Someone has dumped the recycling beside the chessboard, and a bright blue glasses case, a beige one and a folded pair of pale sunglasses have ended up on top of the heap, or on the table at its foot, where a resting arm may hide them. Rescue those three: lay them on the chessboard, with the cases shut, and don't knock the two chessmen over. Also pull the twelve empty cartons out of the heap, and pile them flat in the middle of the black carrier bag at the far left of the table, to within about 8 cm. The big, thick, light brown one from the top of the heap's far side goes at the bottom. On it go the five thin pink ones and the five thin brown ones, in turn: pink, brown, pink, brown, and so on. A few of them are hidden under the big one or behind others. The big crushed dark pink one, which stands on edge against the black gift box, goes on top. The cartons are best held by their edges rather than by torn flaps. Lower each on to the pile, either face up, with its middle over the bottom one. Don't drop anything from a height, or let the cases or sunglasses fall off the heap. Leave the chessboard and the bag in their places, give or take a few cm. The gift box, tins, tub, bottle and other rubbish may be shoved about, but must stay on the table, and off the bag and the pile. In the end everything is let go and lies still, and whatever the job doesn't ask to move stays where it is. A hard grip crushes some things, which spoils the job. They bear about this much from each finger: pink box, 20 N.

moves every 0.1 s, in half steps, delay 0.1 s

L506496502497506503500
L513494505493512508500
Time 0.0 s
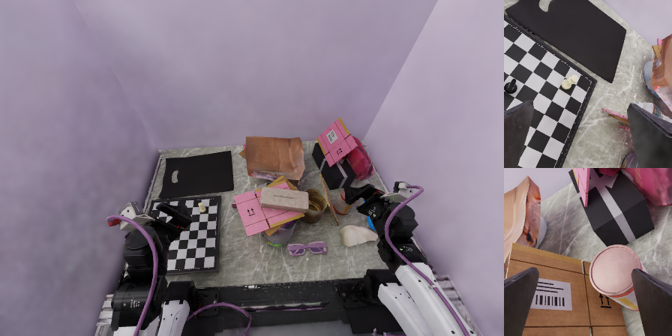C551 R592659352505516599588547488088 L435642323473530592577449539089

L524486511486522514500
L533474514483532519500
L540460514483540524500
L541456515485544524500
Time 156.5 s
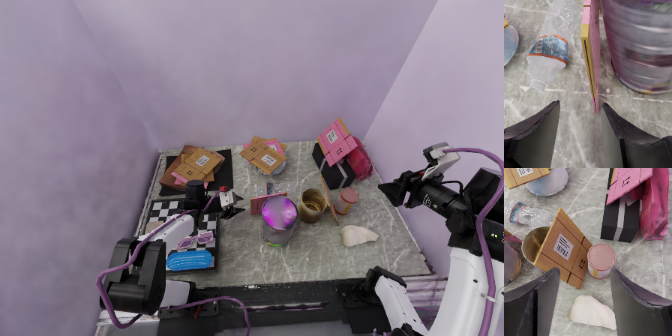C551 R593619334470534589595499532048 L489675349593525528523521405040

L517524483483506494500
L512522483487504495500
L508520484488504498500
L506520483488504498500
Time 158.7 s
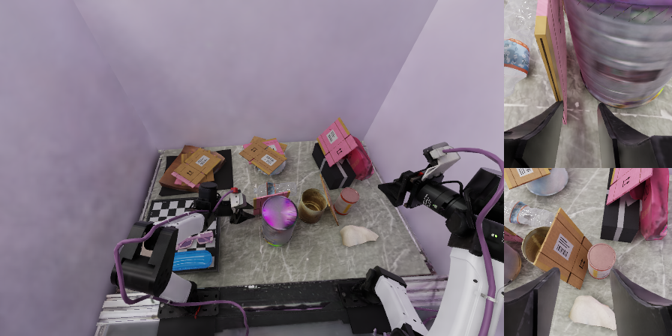C551 R593619334470534589595499532048 L498682345595526515514507401033

L513478541515492501500
L517478542515492501500
L519478541515492501500
L519478541515494501500
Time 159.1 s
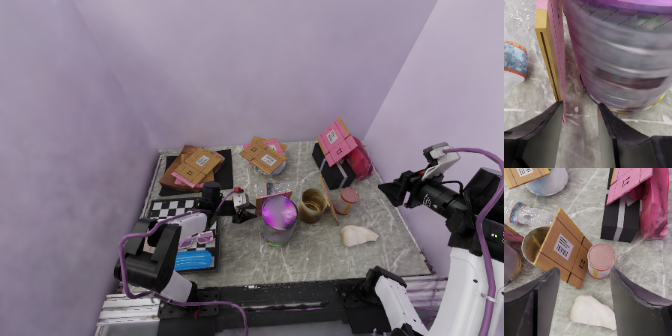C551 R593619334470534589595499532048 L501683345595527515514506401033

L515476541515492501500
L509474541515492501500
L503474539515492499500
L501472539515492499500
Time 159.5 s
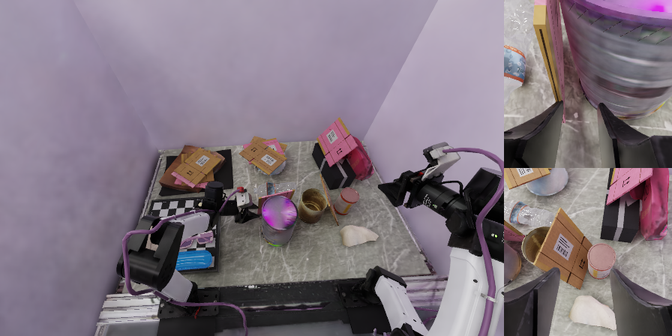C551 R593619334470534589595499532048 L502683345595527515514506401033

L501474539515492499500
L502474537515494499500
L501478532513494500500
L498484523510496501500
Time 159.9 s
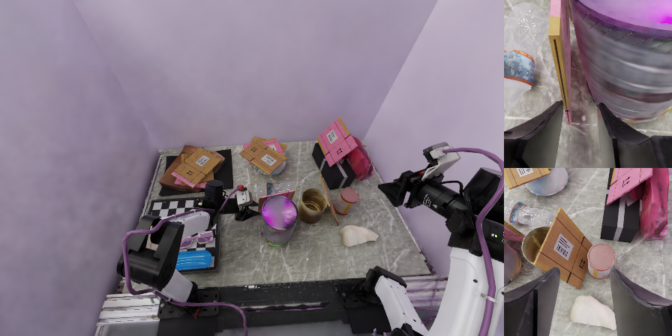C551 R593619334470534589595499532048 L503680349595526518516511402033

L499494510
hold
hold
L499502497500500500467
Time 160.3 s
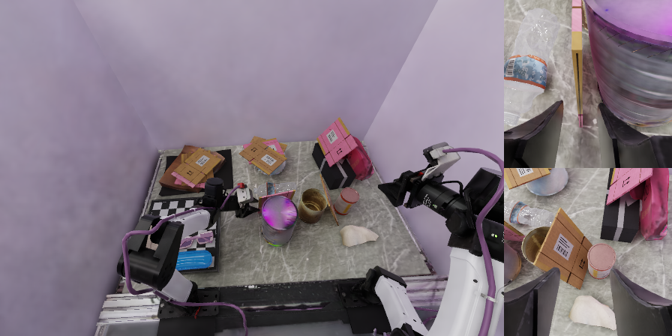C551 R593619334470534589595499532048 L502680350594526520518512402033

L499500497500500500467
L499500497500502500479
L499502496
hold
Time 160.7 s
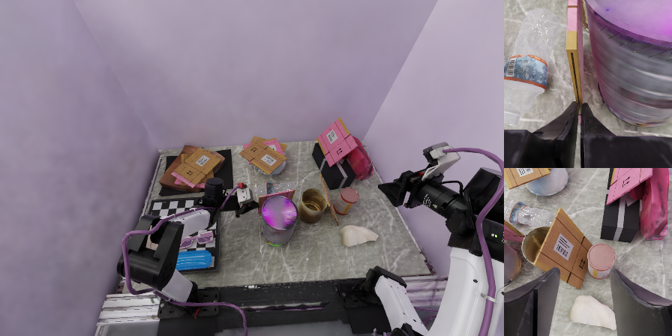C551 R593619334470534589595499532048 L502680350594526520518513402004

L502502494
L502502494
L501502496
hold
hold
L501500496
L501500496
L499500496
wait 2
L501500496
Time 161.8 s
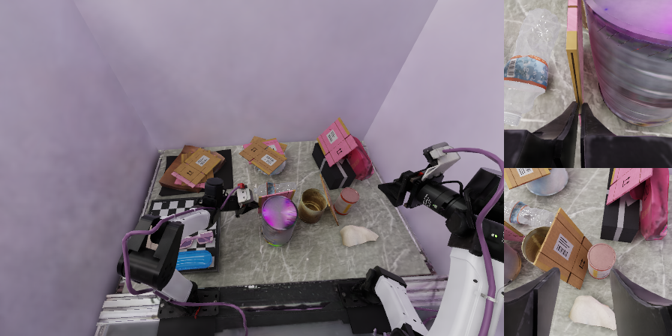C551 R593619334470534589595499532048 L502680350594526520517514402004

hold
hold
hold
hold
hold
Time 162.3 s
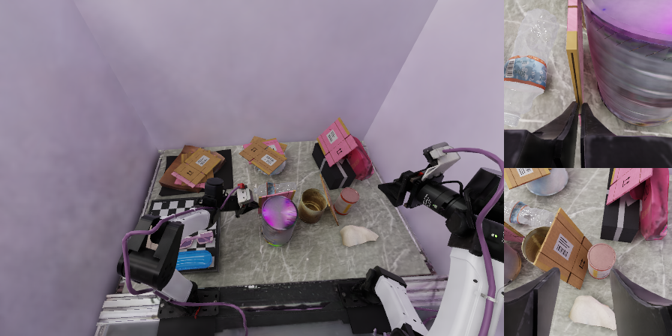C551 R593619334470534589595499532048 L503680350595526520517513402004

L495488502
L488476504
L480456510
L470436513
L461410520507498498497
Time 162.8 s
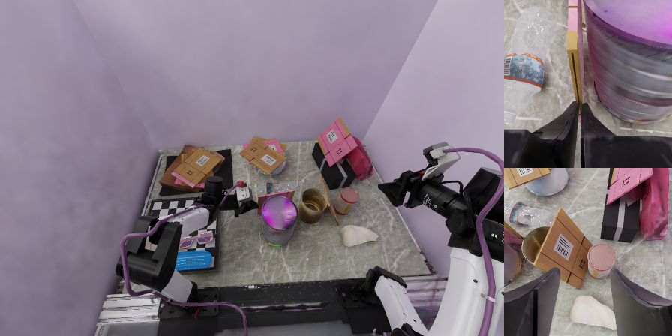C551 R593619334470534589595499532048 L501677350594528518517508402004

L457398519509500499497
L453396517511500500497
L452402515510500501497
L442412520518496509497
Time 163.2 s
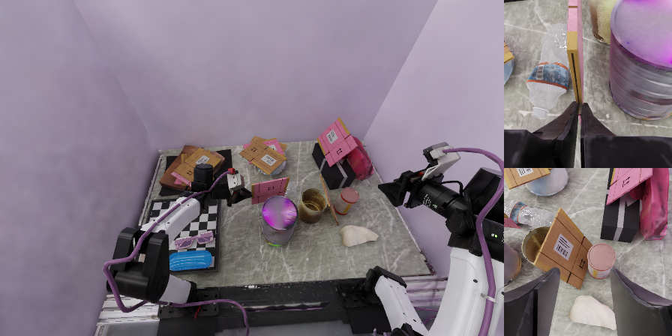C551 R593619334470534589595499532048 L494661355594526521518513403004

L432416529529490514497
L425420537539486520497
L421424544544484524497
L416432551549482528497
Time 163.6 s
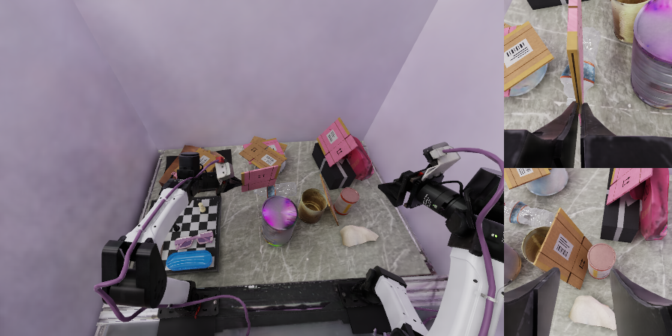C551 R593619334470534589595499532048 L485649360592528529522527406004

L414440558550478533497
L411450560549476534497
L411454560551476537497
L433464546541482529497
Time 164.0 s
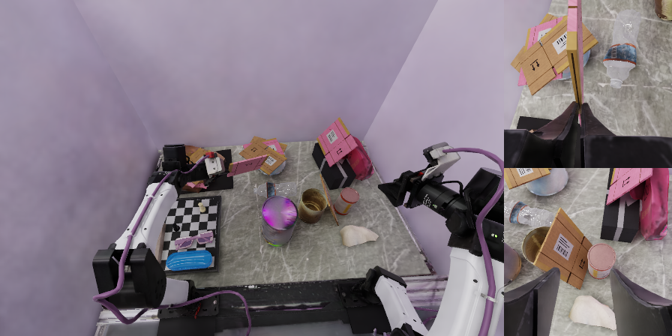C551 R593619334470534589595499532048 L473642368585531543525547415004

L429470549542482532497
L426472554543480534497
L412478564547476540497
L402484573550474543497
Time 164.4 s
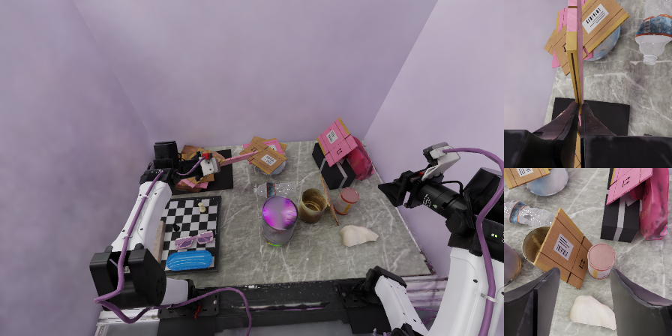C551 R593619334470534589595499532048 L465640373578535553523562425004

L401498577552474546497
L402510580551476548497
L422516566539480539497
L422538564533480537497
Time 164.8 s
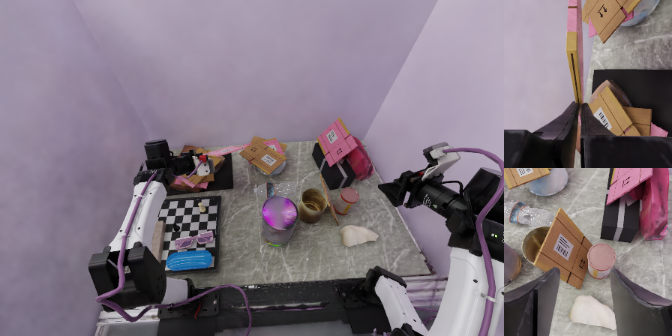C551 R593619334470534589595499532048 L453639381566535566516579441004

L420546563531478539497
L425544556530480536497
L422550559529478538497
L420550559531478539497
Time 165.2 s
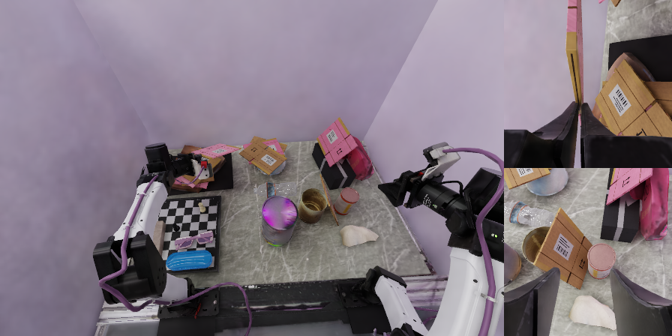C551 R593619334470534589595499532048 L446646387558538572509585449004

L422548557532478537497
L419554556531478539497
L417554555530478540497
L417550555532478541497
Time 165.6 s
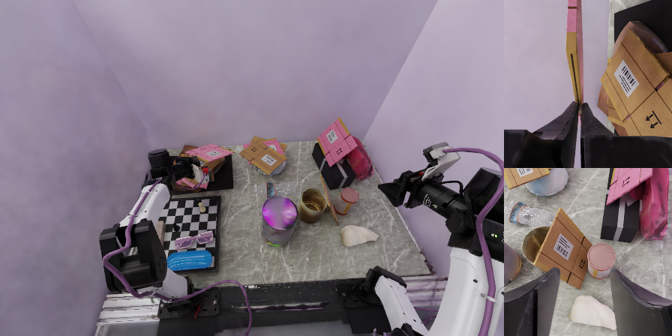C551 R593619334470534589595499532048 L438656393548539579499590456004

L417554553530478540497
L421556550530478540497
L430542541528480535497
L442540531523482530497
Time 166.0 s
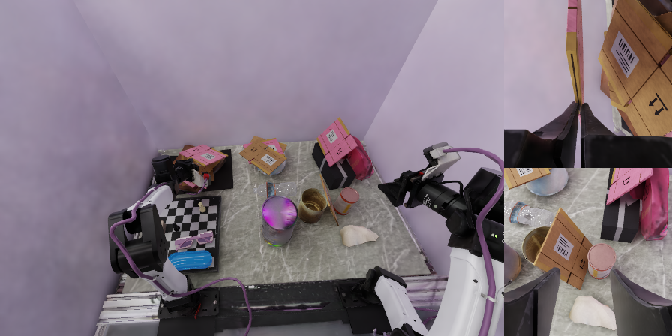C551 R593619334470534589595499532048 L430668399538540584488592462004

L451530523522484523497
L460518518519486517497
L466520511516488514497
L470520506515490512497
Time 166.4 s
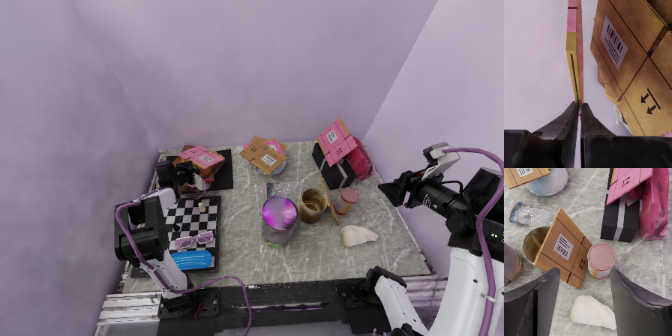C551 R593619334470534589595499532048 L428674401534538586484592465004

L473520505513490511497
L473522503511490510497
L473514503510490508497
L476512502510490508497
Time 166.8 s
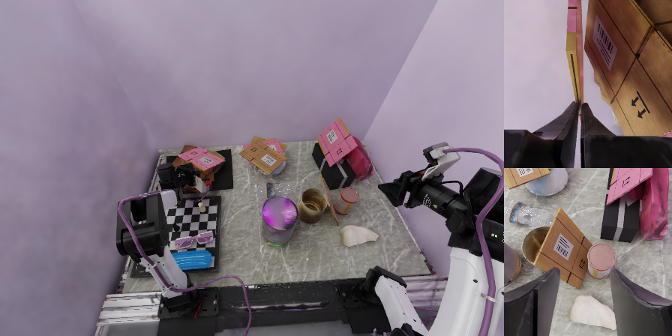C551 R593619334470534589595499532048 L427677402533538587482593467004

L474512501510490508497
L477518500508490507497
L475522500508490507497
L475516500508490507497
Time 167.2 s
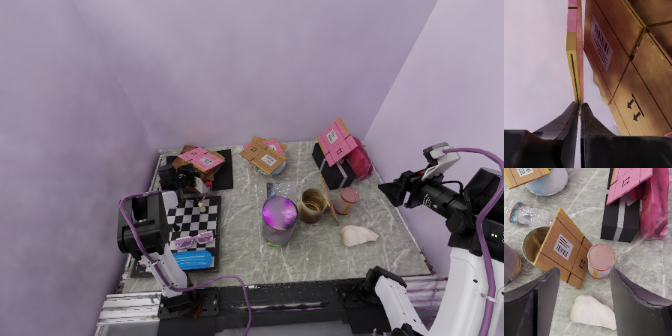C551 R593619334470534589595499532048 L427679402533537587482593468004

L477512498506490506497
L476510496506490506497
L476508496504490506497
L476508496504490506497
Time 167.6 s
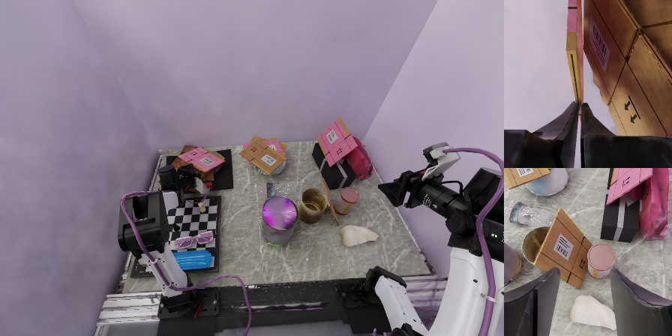C551 R593619334470534589595499532048 L427679402533536587481593469004

L478508496504490506497
L478508496504490506497
L483506500503492503497
L487504500501494503497
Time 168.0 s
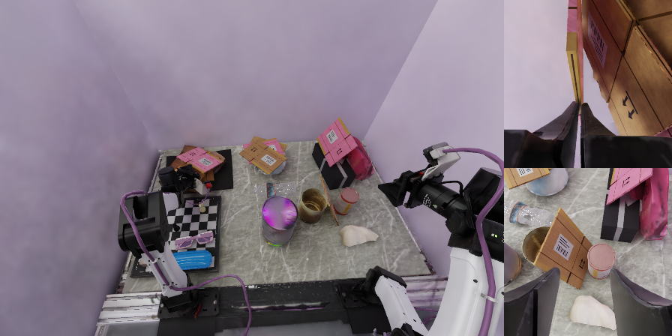C551 R593619334470534589595499532048 L425680402530535589480593470004

L494502500
hold
hold
hold
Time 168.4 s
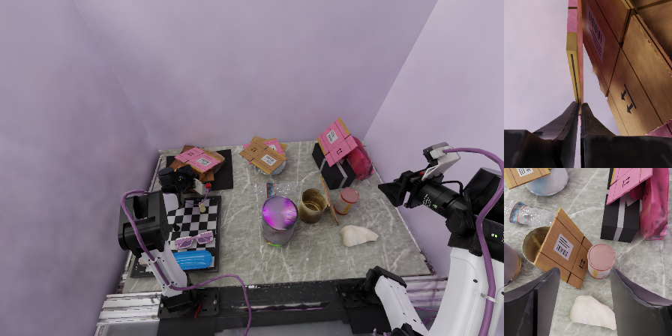C551 R593619334470534589595499532048 L424680402527535590480593470004

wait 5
L503502499499502497537
L503502499499500497537
L503500499501500498531
hold
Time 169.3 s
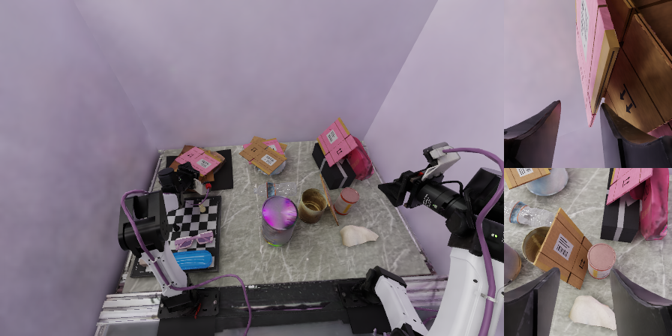C551 R593619334470534589595499532048 L424681401527535589480593469040

L501496503
L501494504
L501492504
L502498507494500500500
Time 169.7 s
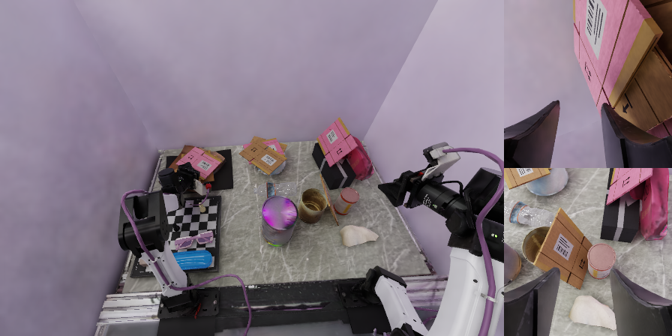C551 R593619334470534589595499532048 L424681401527535589481593469040

L501502509487498500500
L501506509475496498500
L502504513467494497500
L494494494469494498500
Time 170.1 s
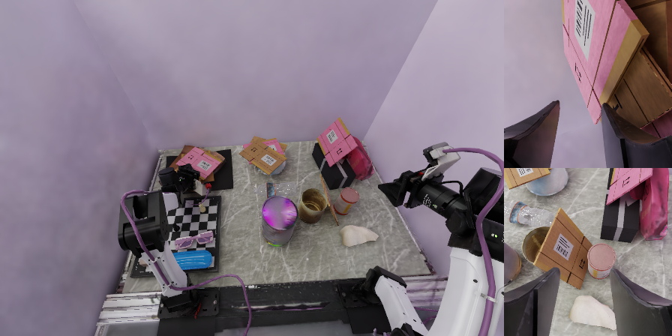C551 R593619334470534589595499532048 L423684402527543586483590460040

L492490468471494498500
L497482437479498499500
L499462425491502501500
L521448423500512500500
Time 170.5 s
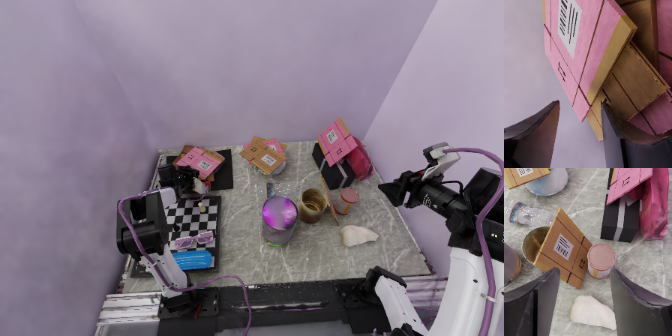C551 R593619334470534589595499532048 L423683396526552581486585450040

L542446430505520498500
L560448445506526496500
L577448449508530494500
L588448450508534494500
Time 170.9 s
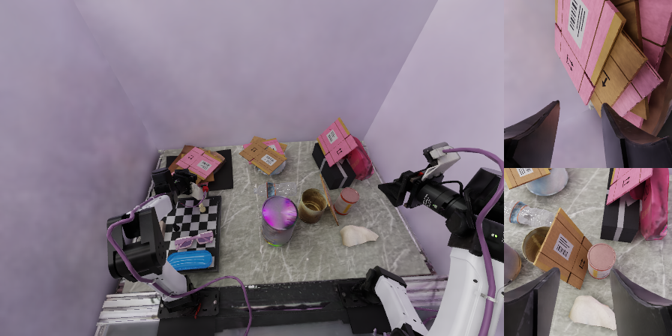C551 R593619334470534589595499532048 L426676387530550581485587453040

L595448449511538493500
L577460462508532494500
L579462462509534493500
L584464462509536493500
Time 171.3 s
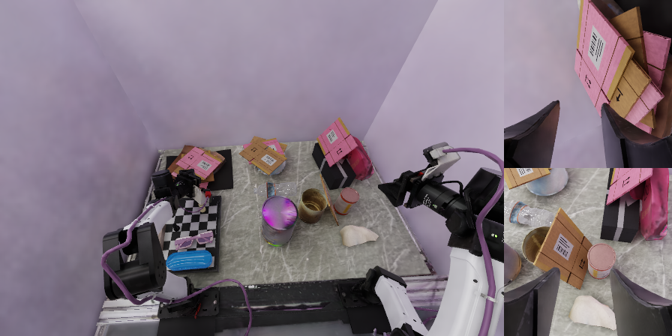C551 R593619334470534589595499532048 L435670382541545579482589459040

L591464458509540493500
L604462463512546491500
L611462469514550490500
L593474476510542491500
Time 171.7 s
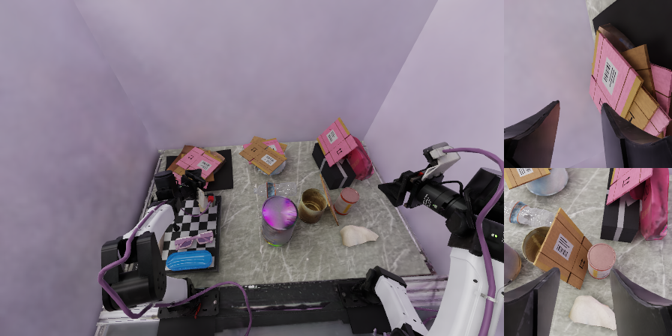C551 R593619334470534589595499532048 L447665379555540573479592466040

L596486487510542489500
L597490501512544489500
L589494506514540490500
L591504519513540492500
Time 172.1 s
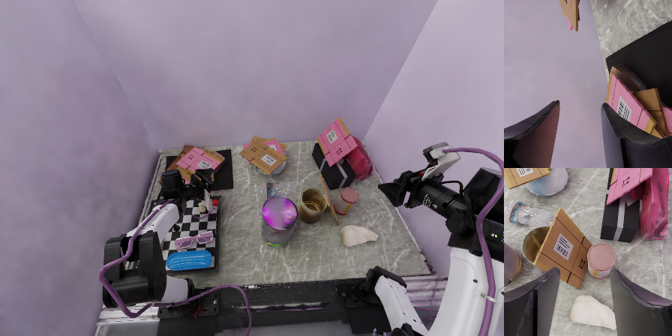C551 R593619334470534589595499532048 L459666378569535563479593471040

L589496531518538491500
L593490543520540490500
L596488551522538491500
L595486550522536491500
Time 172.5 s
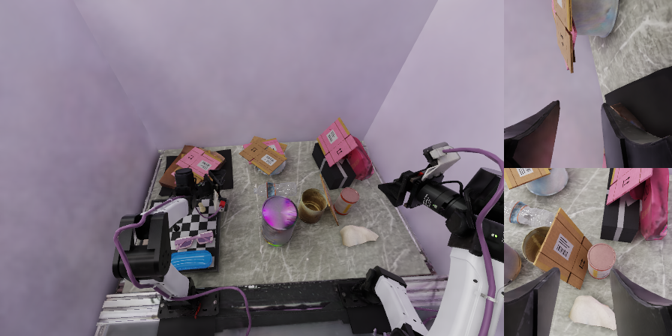C551 R593619334470534589595499532048 L471672382580531552479595475040

L593488550522536491500
L570482535520528492500
L568488535518526491500
L567490532516524491500
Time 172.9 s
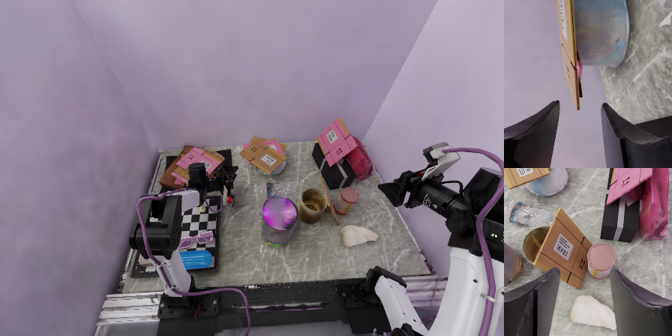C551 R593619334470534589595499532048 L481675388586526544479596483040

L572492536516526491500
L572496532512524491500
L551488518511518493500
L541484515510516495500
